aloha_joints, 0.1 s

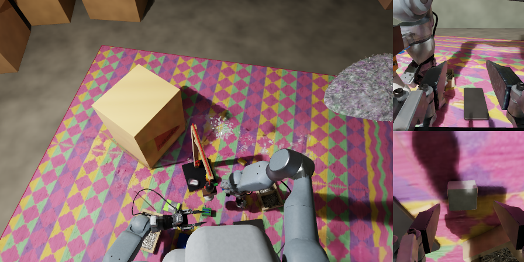R joints 17 79 -122 77 93 -37 0, 367 -188 51, -7 -20 -98, 94 -35 0, 62. L joints 73 -50 0 -83 -33 -35 63, 251 28 260, 9 -100 0, -100 -9 1, 43. Camera 42 43 1476, 48 0 -88, -3 -100 -2
[1.272, -0.881, -0.007, -1.443, -0.573, -0.605, 1.098, 0.43, 0.301, 1.370, -2.124, 1.341, 1.627, -0.654, 0.007, 0.61]

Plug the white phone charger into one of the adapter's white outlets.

[1.272, -0.881, -0.007, -1.443, -0.573, -0.605, 1.098, 0.42, 0.279, 1.389, -2.155, 1.309, 1.649, -0.624, -0.005, 0.62]
